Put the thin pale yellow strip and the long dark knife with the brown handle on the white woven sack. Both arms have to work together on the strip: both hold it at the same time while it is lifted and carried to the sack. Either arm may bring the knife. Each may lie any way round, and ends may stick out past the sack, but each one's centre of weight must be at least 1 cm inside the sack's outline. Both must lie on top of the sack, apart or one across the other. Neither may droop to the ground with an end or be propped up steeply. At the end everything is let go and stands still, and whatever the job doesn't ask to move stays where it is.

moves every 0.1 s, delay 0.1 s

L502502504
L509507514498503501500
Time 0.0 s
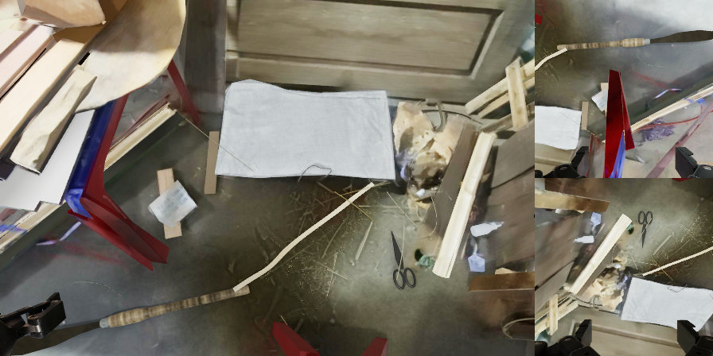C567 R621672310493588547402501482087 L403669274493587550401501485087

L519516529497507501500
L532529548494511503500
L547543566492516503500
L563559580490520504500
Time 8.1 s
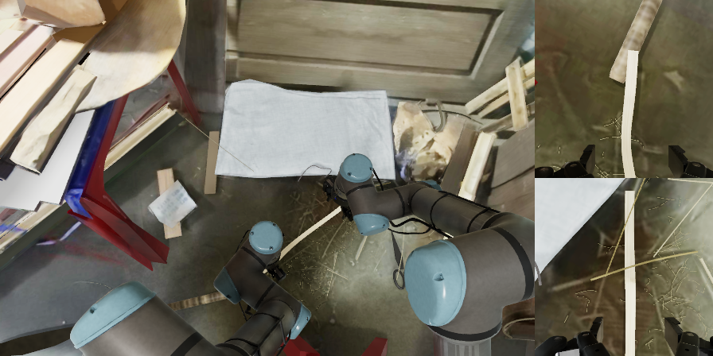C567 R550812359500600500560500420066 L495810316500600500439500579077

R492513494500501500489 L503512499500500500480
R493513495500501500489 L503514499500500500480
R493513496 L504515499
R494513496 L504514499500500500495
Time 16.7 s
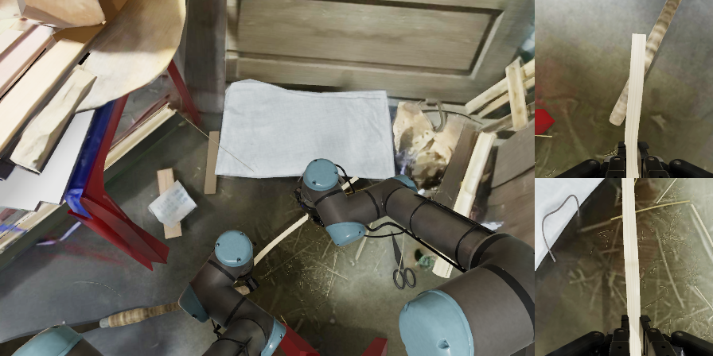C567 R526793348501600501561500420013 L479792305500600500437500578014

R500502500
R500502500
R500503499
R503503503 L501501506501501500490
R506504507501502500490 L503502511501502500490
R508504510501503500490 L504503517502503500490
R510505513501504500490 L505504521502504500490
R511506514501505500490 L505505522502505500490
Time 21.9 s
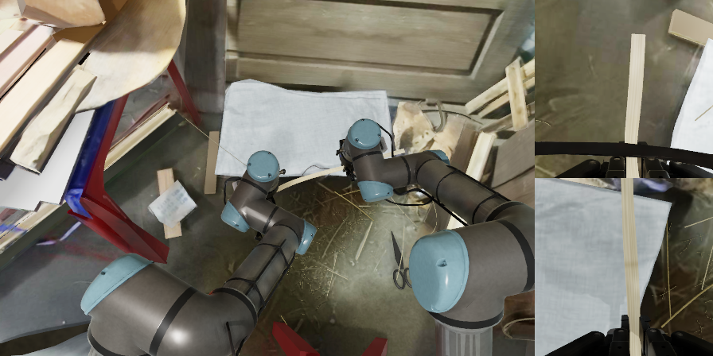C567 R557798389503599516523515404013 L496802370503599516474486596014

R510507512501504500490 L507503523502504501490
R510507512502504500490 L508504523501504501490
R510507512502505500490 L508503524501504500490
R510508512502505500490 L508504524501504500490
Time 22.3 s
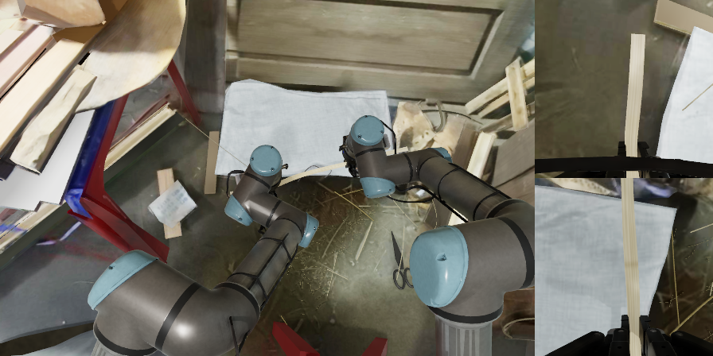C567 R560798393504598517520516403013 L498802376503598517478484596014

R510508512501505500490 L508503524501504500490
R510508512501504500490 L508503524501504500490
R510508511501504500490 L508503523502504500490
R510508511501504501490 L508503523502504500490
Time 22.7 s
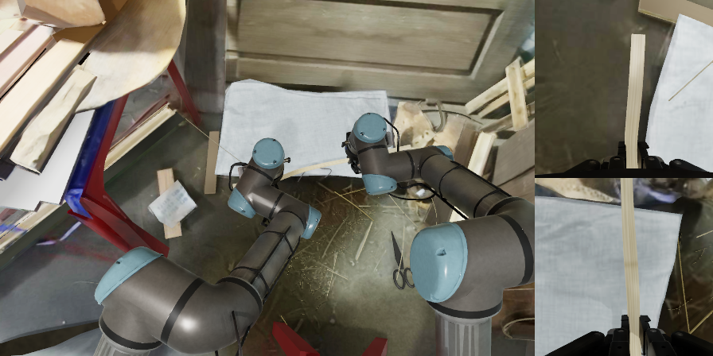C567 R562799396504598519516518403013 L500803381504598518481483597014

R510508511501504501490 L508503523502504500490
R510508511501504501490 L508503523502504501490
R509508512501505500490 L508503523501504501490
R509508512501505500490 L508504523501504501490
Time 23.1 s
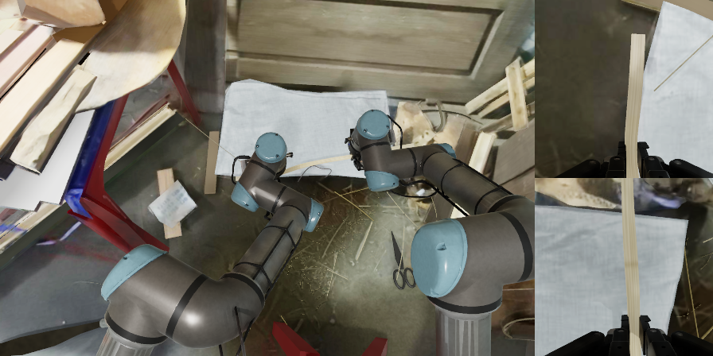C567 R565799400504598519513519403013 L502804387505598519484482597014

R509508512501505500490 L508504523501504500490
R510508512501504500490 L509504523501504500490
R510508511502504500490 L509504523501504500490
R510509511502504500490 L509504522501504500490
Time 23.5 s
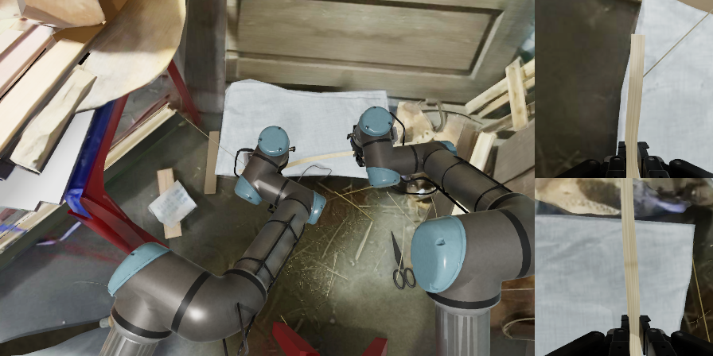C567 R567800403505598520510520402013 L504804392505598520488481597014

R509509511502504500490 L509505522501504500490
R509510510501504501490 L508505522502504500490
R508510510501504501490 L508505521502504500490
R507510509501504501490 L507505519501504500490
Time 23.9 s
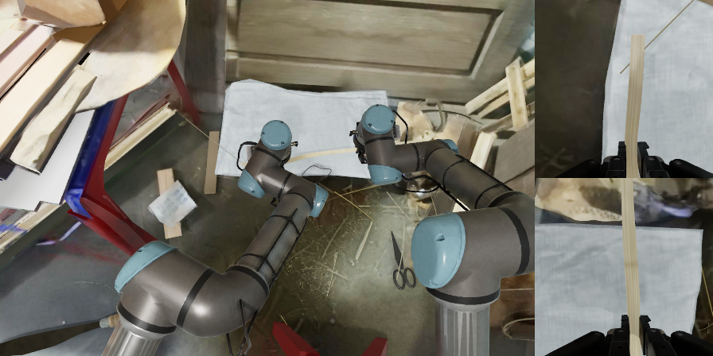C567 R570800406506597522507522403013 L506805398506598521491479597014

R506510508501503501490 L506505517501503501490
R506510507501503500490 L506505516
R505509507 L505504514501502501490
R504509506 L504504513
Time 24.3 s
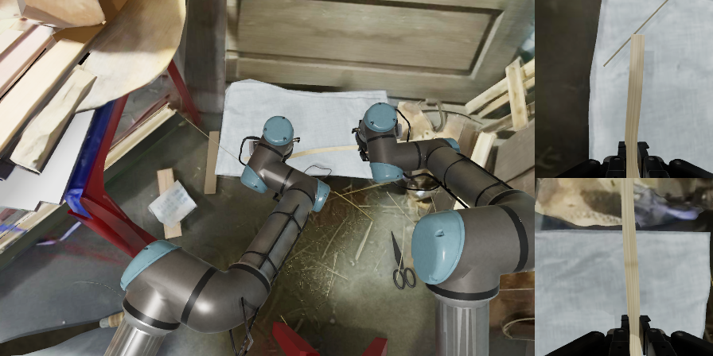C567 R571801409506597523504522403013 L508806402506597522494479597014

R503511504500502500490 L503505510
R502512502 L502506508500502500490
R501513501 L502507506
R501514500 L501508505
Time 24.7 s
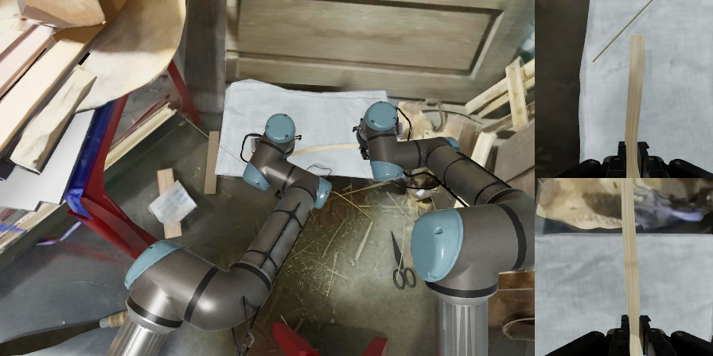C567 R572802410507597523503523403013 L509807404506597522495478597014

R500514500 L501508504
R500513500 L501508503
R500513499500501501490 L500507503
R500512499 L500506503
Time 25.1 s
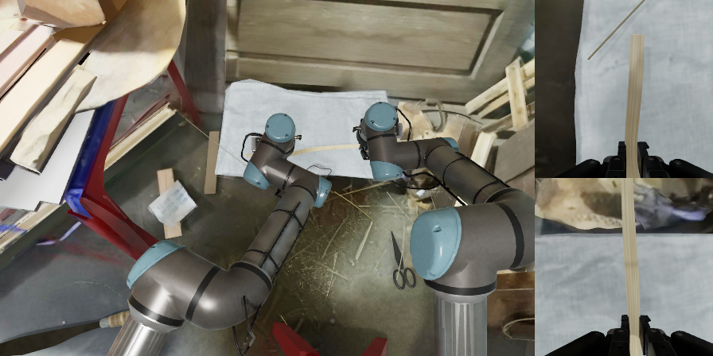C567 R573804411507597523503523403013 L509809405507597522496478597014

R499511499 L500506503
R499511499 L500505503
R499511499 L499505502
R499510499 L499505502501500500490
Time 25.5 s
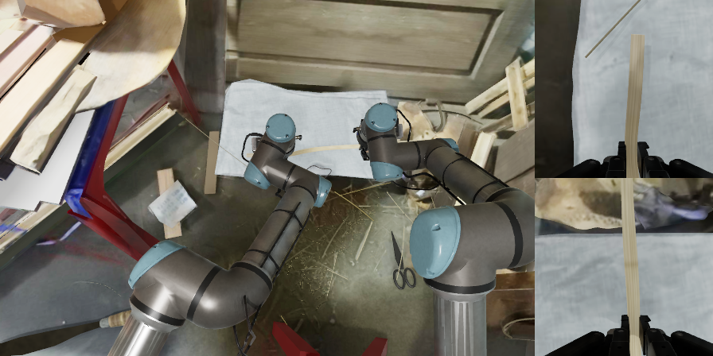C567 R573805411506597523502523403013 L509810406507597522496478597014

R499510498 L499505502
R499510498 L499505501
R498510498 L499505501
R498511498 L499506500
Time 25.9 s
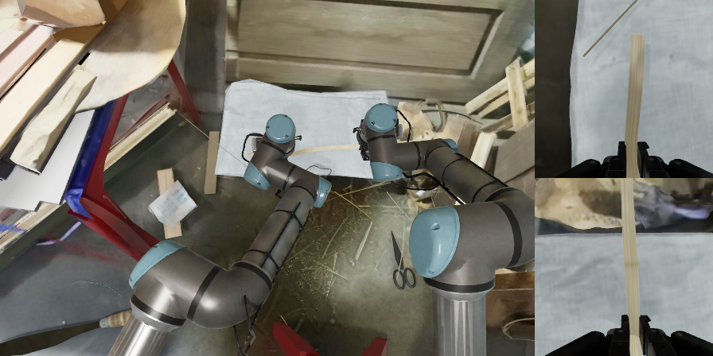C567 R573806411506597523502523403013 L510811406507597523496477597014

R498511498 L499506500
R498511498 L499506500
R498511498 L499506500
R498509498 L499505500
